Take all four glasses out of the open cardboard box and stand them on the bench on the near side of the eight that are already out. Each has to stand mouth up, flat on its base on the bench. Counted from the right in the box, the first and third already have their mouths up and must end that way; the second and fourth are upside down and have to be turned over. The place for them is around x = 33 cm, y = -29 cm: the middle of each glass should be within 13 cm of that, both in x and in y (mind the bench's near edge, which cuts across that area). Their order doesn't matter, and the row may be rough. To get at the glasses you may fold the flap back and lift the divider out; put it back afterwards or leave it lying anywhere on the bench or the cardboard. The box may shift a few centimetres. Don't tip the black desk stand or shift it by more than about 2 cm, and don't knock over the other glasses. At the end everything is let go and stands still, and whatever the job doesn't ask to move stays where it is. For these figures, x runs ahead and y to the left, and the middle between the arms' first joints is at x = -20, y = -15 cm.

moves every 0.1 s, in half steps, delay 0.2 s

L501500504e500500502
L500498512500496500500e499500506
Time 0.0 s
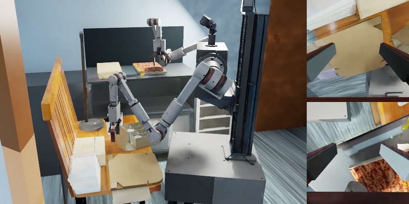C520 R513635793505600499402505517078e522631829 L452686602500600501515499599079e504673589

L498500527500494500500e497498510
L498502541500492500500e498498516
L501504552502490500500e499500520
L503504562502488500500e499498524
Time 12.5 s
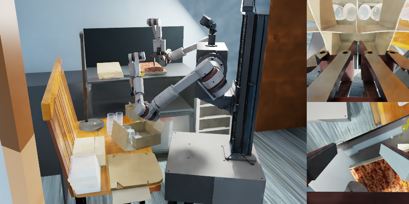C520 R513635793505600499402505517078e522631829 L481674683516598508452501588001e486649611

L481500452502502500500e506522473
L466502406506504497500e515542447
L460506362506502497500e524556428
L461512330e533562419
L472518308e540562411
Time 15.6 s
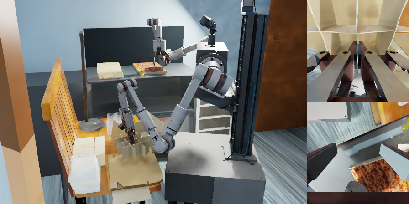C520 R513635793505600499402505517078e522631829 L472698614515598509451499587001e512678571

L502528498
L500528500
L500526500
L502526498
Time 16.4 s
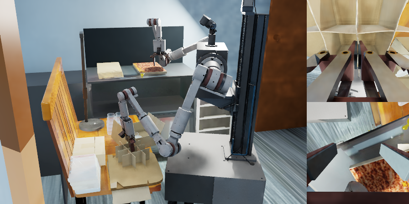C520 R513635793505600499402505517078e522631829 L472709614515598509451499587001e517681567

L502502500500500500524
L500500500500500500518
hold
hold
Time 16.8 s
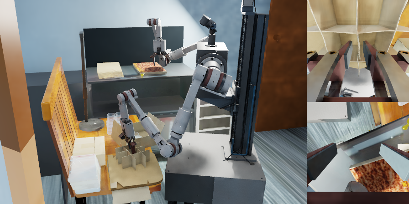C520 R513635793505600499402505517078e522631829 L473711613515598509451500587023e519682567

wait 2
L500488500500500500510
L500476500500500500510
L498472500500500500516
L498472500500500500511
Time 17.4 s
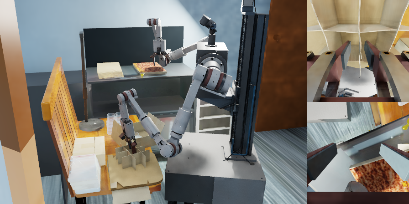C520 R513635793505600499402505517078e522631829 L473710613516598508452501588030e518682568

L498474502500500500516
L498474502500500502511
L498472500500500502516
L498472500500500500511
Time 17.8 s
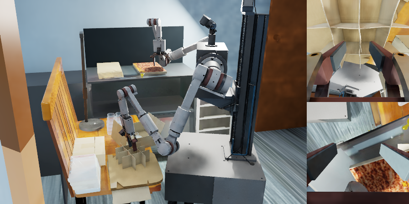C520 R513635793505600499402505517078e522631829 L473704613516598508452501588051e515680570

L498484502500500500507e492498517
L498496502e500502512
hold
hold
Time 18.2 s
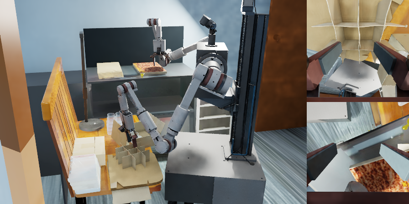C520 R513635793505600499402505517078e522631829 L473700613516598508452501587062e513679572

hold
R497500492498498498500e498500498
R490502471495494497500e493498491
R480506444491488493500e485498480
R470510417487480492500e480496471
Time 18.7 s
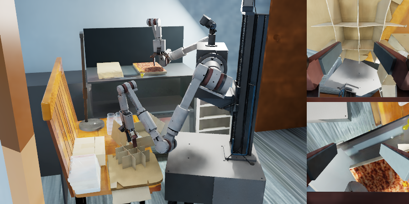C520 R513635791506600498401507515078e521631828 L473700613516598508452501587062e513679572

R464514392484476490500e475494463
R464518374484476486500e471490454
R463526356482476486500e468488448
R463536344484476488500e467486442
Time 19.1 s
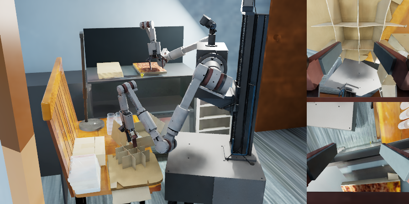C520 R505638768516598487401515497078e516630821 L473700613516598508452501587062e513679572

R465548339486476490500e467480438
R466562337491476491500e466476434
R468580345495480495500e468472432
R465596357500482500500e472470431
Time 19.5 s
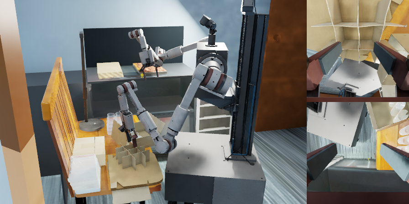C520 R497649733526594480405521477078e509626808 L473700613516598508452501587062e513679572

R462610378503484506500e474468433
R459618399506484511500e478466434
R450620420508484517500e480466434
R444618445513486520500e483466438
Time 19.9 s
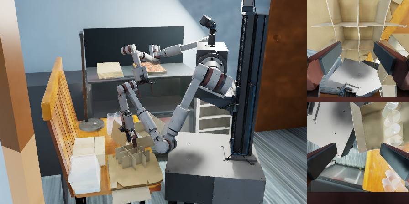C520 R488672705525595483408518466078e504620794 L473700613516598508452501587062e513679572

R439604466513486522500e488466443
R435590483513486522500e491468451
R435576495513488520500e494474456
R444554502509488519500e495478466
